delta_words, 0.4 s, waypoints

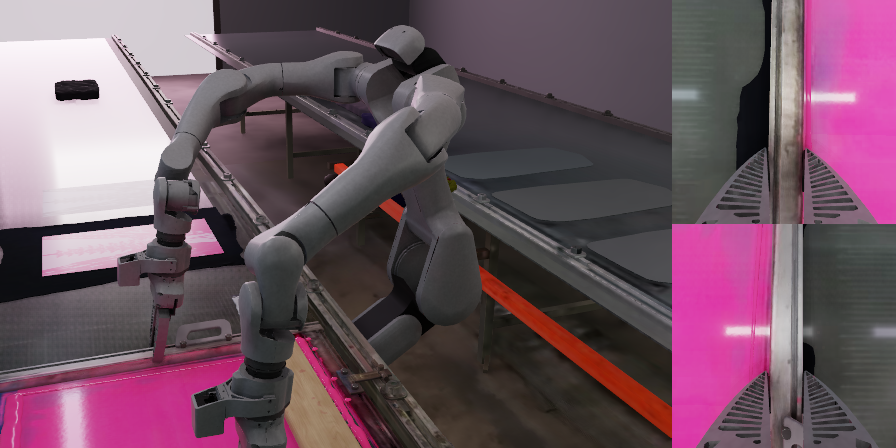R -373 791 1407, -18 98 -5, -34 -1 94, 43. L -133 794 929, -13 99 -4, -34 -1 94, 44. Base. Camera 833, 0 34 94, 100 0 0

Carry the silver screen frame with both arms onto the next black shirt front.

R down 4 tipaway 0 close 37 L right 2 down 5 tipaway 0 close 36 B500500500
